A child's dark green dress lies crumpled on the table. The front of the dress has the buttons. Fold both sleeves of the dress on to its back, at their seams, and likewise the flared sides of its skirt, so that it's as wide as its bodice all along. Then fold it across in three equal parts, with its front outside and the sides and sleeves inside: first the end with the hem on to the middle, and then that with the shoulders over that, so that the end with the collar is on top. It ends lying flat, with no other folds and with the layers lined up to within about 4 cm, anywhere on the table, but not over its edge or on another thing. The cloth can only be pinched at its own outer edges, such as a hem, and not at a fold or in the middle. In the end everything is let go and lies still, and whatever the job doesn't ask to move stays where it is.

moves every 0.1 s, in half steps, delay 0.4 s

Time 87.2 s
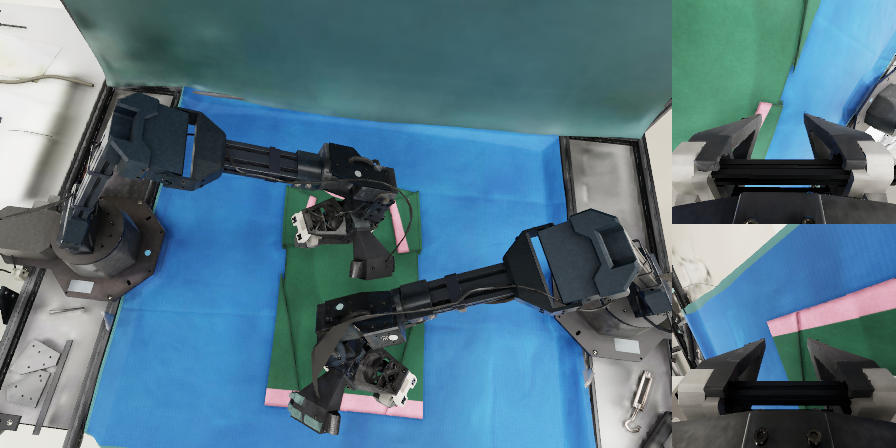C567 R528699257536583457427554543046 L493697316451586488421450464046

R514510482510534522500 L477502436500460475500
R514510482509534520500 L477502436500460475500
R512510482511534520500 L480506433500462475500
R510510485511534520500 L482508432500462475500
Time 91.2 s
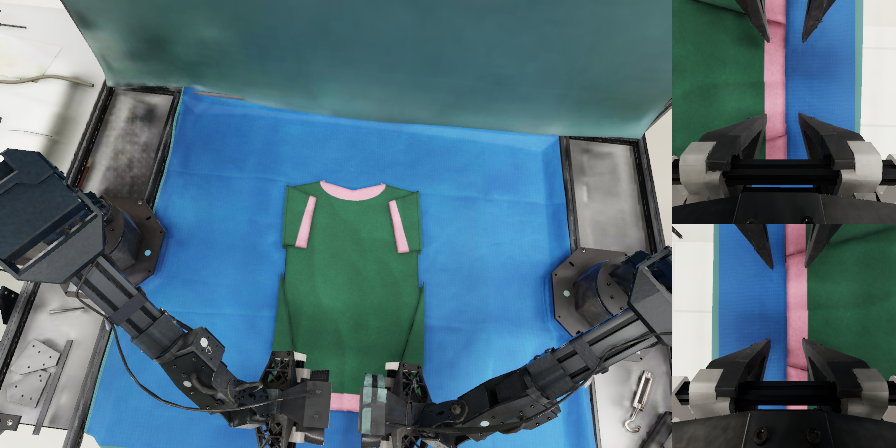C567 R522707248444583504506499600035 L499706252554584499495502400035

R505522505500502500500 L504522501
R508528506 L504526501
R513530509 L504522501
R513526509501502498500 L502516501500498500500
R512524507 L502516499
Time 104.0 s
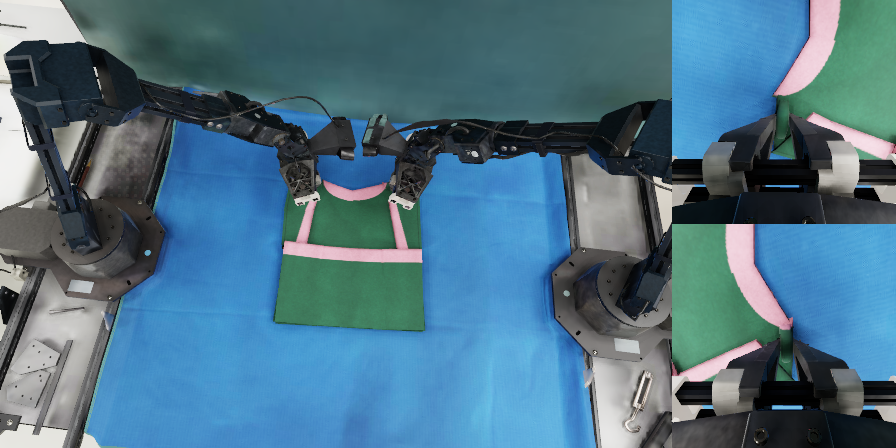C567 R538712357471595508528500596010 L495713361525597507521502402011

R511510493 L488510501
R511510493 L488510501
R511510493 L488510501
R511508493 L488510503
R511508493 L488510501
R511508495 L488510501
R511508493 L488510503
R511508495 L488510501
R511478495514500496491 L488480501515498500490
R511448495531500498491 L490448501531498498490
R506424492541496500491 L492426492543502497490
R493406487549492504491 L497414482547508496490
R491406482549492504491 L496416476547508496490
R492408477551492505491 L493420475547508496490
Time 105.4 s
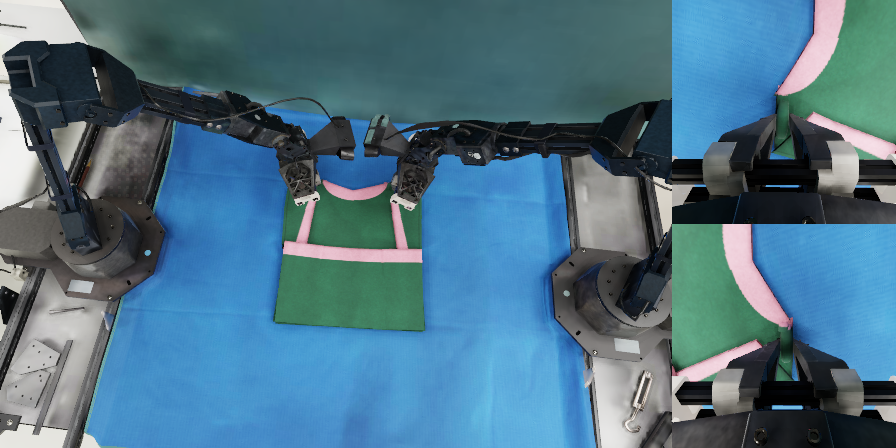C567 R541711356474596514530494595010 L493711362523596515524509403011

R494414469550492503491 L492428471549506497490
R495420464550492501491 L491432467549506497490
R495426458549492499491 L492436463549506497490
R495428456550492501491 L491436459549506499490
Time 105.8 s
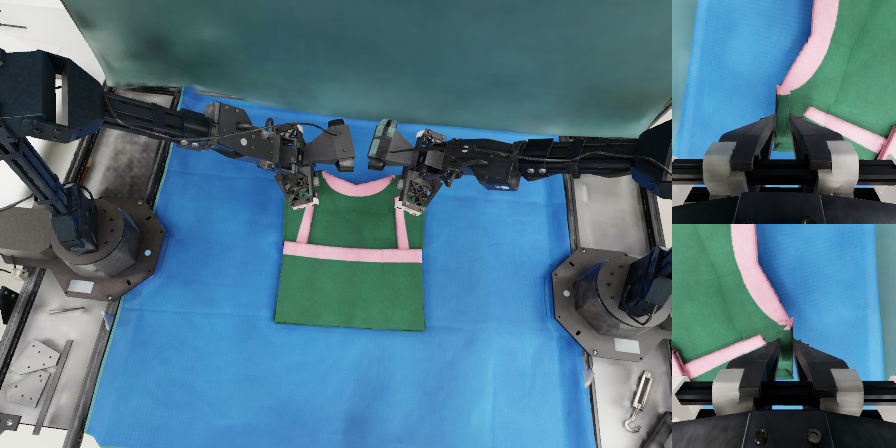C567 R541698353473588538529469591010 L494697358526588539524533409011

R496432452550494501491 L490440455549506499490
R495432448550494501491 L491442451549504497490
R494438439550494501491 L492448444549504497490
R497444433548494502491 L493456440549502497490
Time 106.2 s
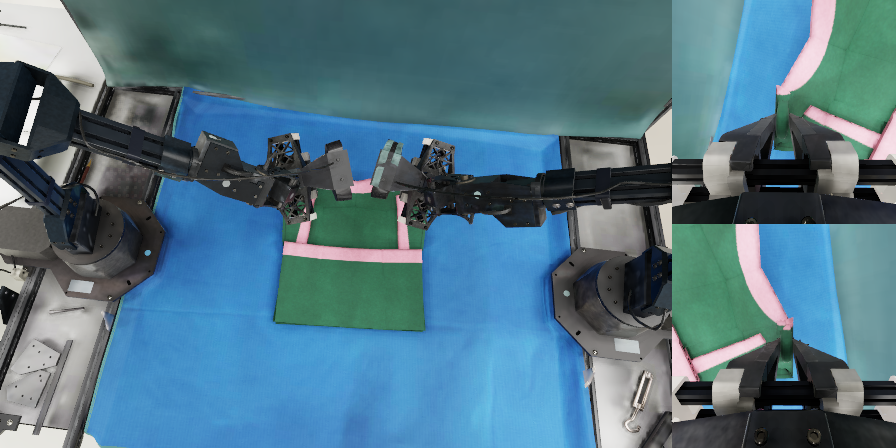C567 R540687346471574560526446580010 L494686350529574561523557421011

R495454425548494502491 L496464431547504496490
R496466422548494500491 L499466426547504496490
R496480447535496499491 L499476449532502496490
R498488445533496500491 L499482449532502496490
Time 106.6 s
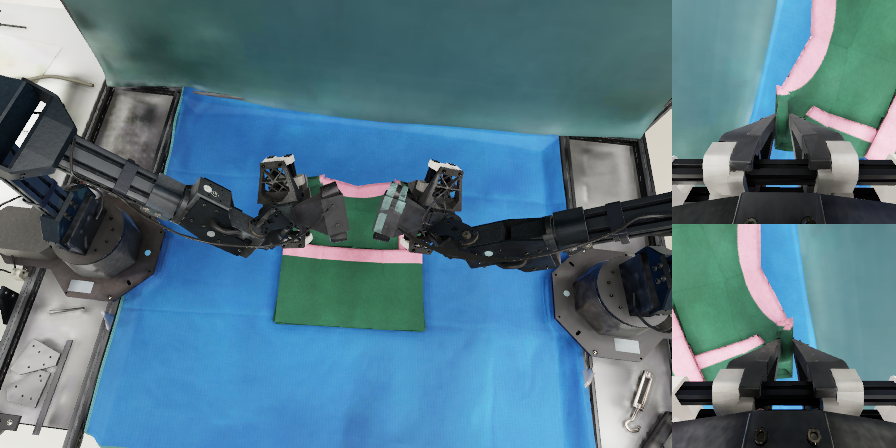C567 R539679336469555578524426562010 L493678340531554578521576439011

R498492438537496501491 L497488443536502495490
R496494445531494500491 L499488449532504496490
R493502436531492500491 L499496440530506496490
R495508433533494502491 L498504438532504496490
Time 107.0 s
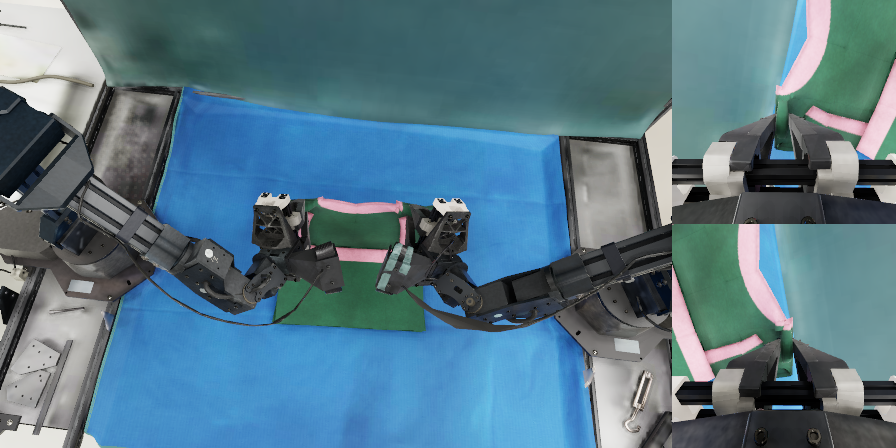C567 R539675325467537587522414545010 L493675329534536587520587456011

R493510436532494502491 L499506442530504496490
R490516432525490502491 L498514438524506498490
R490526432521490501491 L498524438520508499490
R491532426520488499491 L497532435520508499490
